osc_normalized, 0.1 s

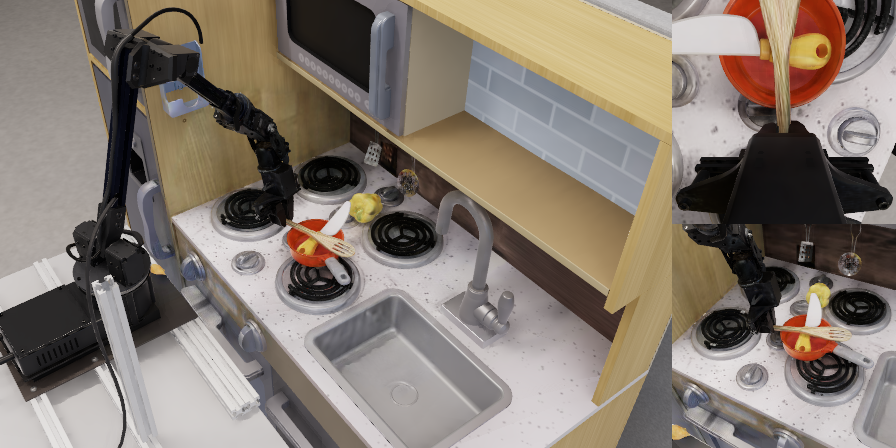R 293 39 54, 5 -21 -98, -97 -24 0, 9. Camera -207 -739 832, 47 60 -65, 79 -62 0

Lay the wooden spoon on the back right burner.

[0.006, 0.005, 0.058, 0.004, -0.010, -0.002, 0.92]
